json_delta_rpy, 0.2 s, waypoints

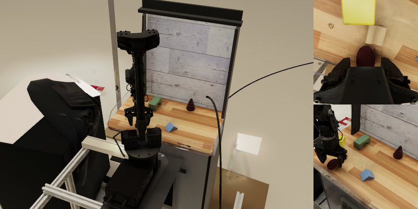R 197 100 31, 1 0 -100, 37 -93 0, 50. Camera -589 -269 723, 76 29 -58, 36 -93 0

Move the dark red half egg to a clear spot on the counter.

{"arm": {"position": {"x": -1.9, "y": -0.7, "z": -11.7}, "rotation": {"roll": -0.5, "pitch": 0.9, "yaw": 0.2}, "grip": 0.91}}
